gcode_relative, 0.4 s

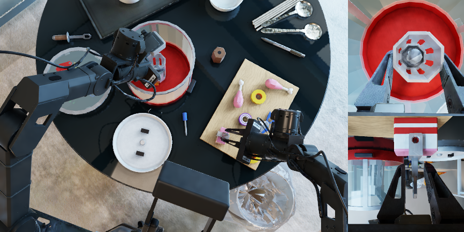R 371 -90 70, 0 75 -66, -100 -1 -1, 22. L 488 165 120, 53 -31 -79, -50 -87 1, 50. Camera 239 19 960, 15 6 -99, 34 -94 0

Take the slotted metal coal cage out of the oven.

T1 G91 G1 X-5.7 Y-23.5 Z17.0 A0.0 B0.0 C0.0 S22.3
T2 G91 G1 X-0.5 Y-0.4 Z46.6 A0.2 B0.4 C0.2 S24.1
